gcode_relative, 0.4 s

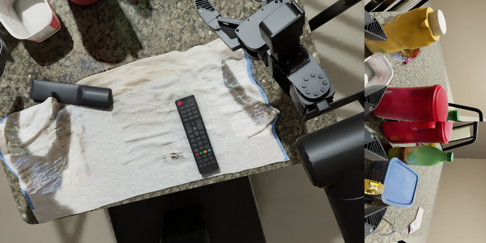R 459 -205 183, 89 32 -31, 38 -92 13, 76. L 462 214 184, 90 -25 -35, -31 -94 -12, 76. Camera 254 -94 717, -4 1 -100, -23 -97 0

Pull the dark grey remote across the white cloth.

T1 G91 G1 X-20.4 Y2.2 Z-7.3 A-9.9 B2.4 C12.7 S74.8
T2 G91 G1 X-24.1 Y-15.3 Z-12.5 A9.0 B6.8 C-11.3 S74.5
